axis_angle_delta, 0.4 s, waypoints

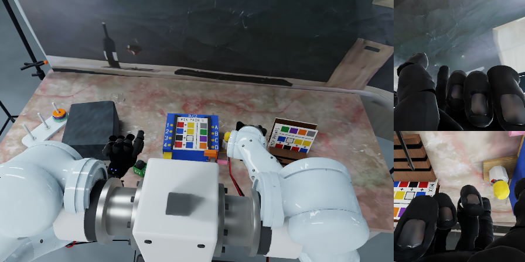R 420 -164 127, 18 40 -90, -74 66 14, 39, tips -37 -116 202, -11 -165 193, -7 -127 124, 12 -123 117, 18 -112 91. L 317 157 249, 82 -53 -20, 25 3 97, 28, tips -9 128 210, 7 154 199, 4 121 123, 13 120 110, 28 119 94. Camera -191 -32 915, 64 2 -77, 7 -100 3

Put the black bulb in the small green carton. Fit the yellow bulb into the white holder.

right position: -4.0 -0.5 0.5; rotation: 0.22 0.97 0.07 0.3; gripper: 4.2; thumb: 0.0 0.0 0.0; index: 0.0 0.0 0.0; middle: 0.0 0.0 0.0
left position: 0.0 0.0 0.0; rotation: -0.72 0.67 -0.21 0.1; gripper: 3.0; thumb: 0.0 0.0 0.0; index: 0.0 0.0 0.0; ring: 0.0 0.0 0.0
